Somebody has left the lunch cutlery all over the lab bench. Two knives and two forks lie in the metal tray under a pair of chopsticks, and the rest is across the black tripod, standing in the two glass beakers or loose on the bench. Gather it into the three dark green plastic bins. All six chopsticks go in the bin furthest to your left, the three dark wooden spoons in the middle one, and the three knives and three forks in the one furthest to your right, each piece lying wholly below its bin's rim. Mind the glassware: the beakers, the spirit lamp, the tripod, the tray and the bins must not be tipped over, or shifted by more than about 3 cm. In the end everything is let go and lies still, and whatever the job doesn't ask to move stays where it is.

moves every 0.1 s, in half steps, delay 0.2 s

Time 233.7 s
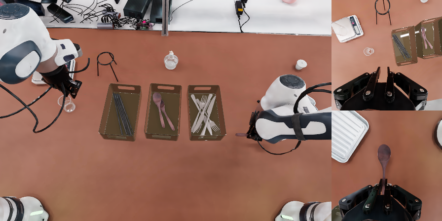C563 R598725332500599488487488402012e630573263 L420679354500600500597500475027e376572249

R436438517503470504490
R429448518503466504490
R420466521502462505490
R415480523502460505490
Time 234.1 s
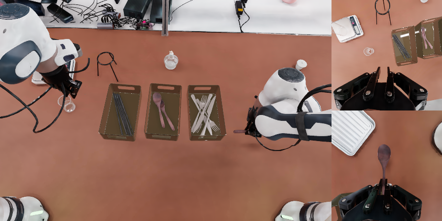C563 R592717334500599490497490401012e631572259 L420679354500600500597500475027e376572249

R412492524502458505490
R412502525500456504490
R409508526498456504490
R408512528498456504490
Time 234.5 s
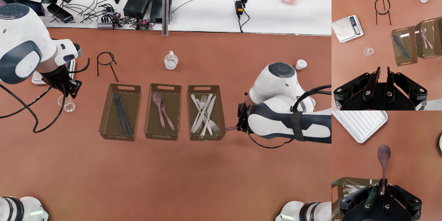C563 R582713336499600493516493402012e629573260 L420679354500600500597500475027e376572249

R405512529498456504490
R404512531498456504490
R405512529499456502490
R404512528499456502490
